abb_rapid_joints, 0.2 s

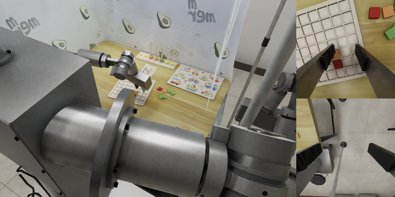R joints 132 -47 -86 -102 38 143 16, 422 -525 160, 4 2 -100, 0 -100 -2, 96. L joints 30 92 -10 -60 -38 87 -73, 542 67 43, 33 1 -94, -9 -100 -4, 42. Camera -205 -416 890, 60 35 -72, 50 -87 -1
T_ROB_R: MoveAbsJ [131.6,-46.9,-85.9,-101.7,38.2,143.0,16.2], vmax, fine, tool0;
T_ROB_R: g_MoveTo 96.0;
T_ROB_L: MoveAbsJ [30.5,91.9,-9.7,-60.0,-37.9,87.1,-73.4], vmax, fine, tool0;
T_ROB_L: g_MoveTo 41.9;

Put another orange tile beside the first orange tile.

T_ROB_L: MoveAbsJ [30.7,92.3,-13.7,-57.9,-39.1,83.8,-63.7], vmax, fine, tool0;
T_ROB_L: g_MoveTo 42.0;
